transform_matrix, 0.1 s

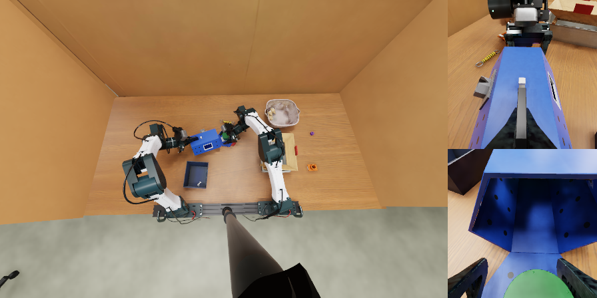R 401 28 46, -31 79 -53, 93 36 -2, 65. L 361 194 131, 30 -88 -36, -95 -32 1, 6. Camera 19 35 896, 35 -1 -94, -2 -100 0
right matrix: -0.175 0.934 -0.311 0.401 0.499 0.356 0.790 0.028 0.849 -0.016 -0.528 0.046; gripper: 0.065
left matrix: 0.123 -0.946 0.299 0.361 -0.339 -0.323 -0.884 0.194 0.933 0.007 -0.360 0.131; gripper: 0.006

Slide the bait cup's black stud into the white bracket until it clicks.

right matrix: -0.172 0.946 -0.273 0.412 0.512 0.323 0.796 0.014 0.841 -0.003 -0.540 0.046; gripper: 0.066
left gripper: 0.000
